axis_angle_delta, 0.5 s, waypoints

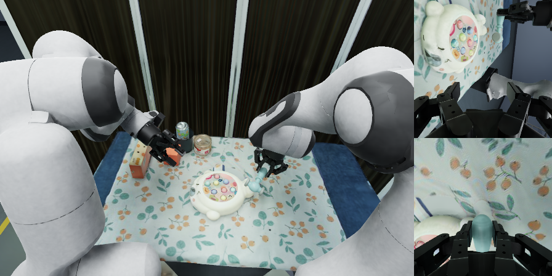R 461 -177 103, 2 18 -98, -53 -84 -16, 28. L 430 151 199, -40 -78 -48, -10 -49 87, 68. Camera -134 37 822, 73 1 -68, 3 -100 1

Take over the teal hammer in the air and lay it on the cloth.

right position: -1.5 -7.6 -0.5; rotation: -0.92 0.37 0.15 6.0; gripper: 0.0
left position: 0.1 0.6 0.5; rotation: -0.46 0.62 -0.63 1.4; gripper: 6.8
